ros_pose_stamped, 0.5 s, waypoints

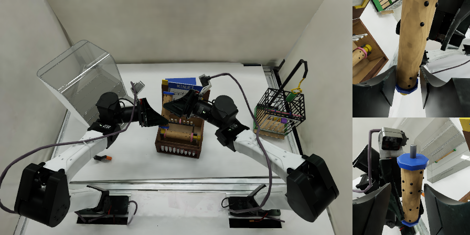R 303 32 308, 50 86 5, 56 -28 -78, 51. L 265 54 264, 21 -98 -8, -49 -17 86, 35. Camera -80 2 882, 50 1 -87, 1 -100 -1
right_pose: {position: {x: 0.3034, y: 0.0319, z: 0.3078}, orientation: {x: -0.688, y: -0.050, z: -0.410, w: 0.597}}
right_gripper: {position: 0.0515}
left_pose: {position: {x: 0.2651, y: 0.0542, z: 0.2644}, orientation: {x: 0.723, y: -0.121, z: 0.248, w: 0.633}}
left_gripper: {position: 0.0353}

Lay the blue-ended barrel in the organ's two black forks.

right_pose: {position: {x: 0.3047, y: 0.0420, z: 0.3059}, orientation: {x: -0.684, y: -0.065, z: -0.413, w: 0.598}}
right_gripper: {position: 0.0476}
left_gripper: {position: 0.0000}
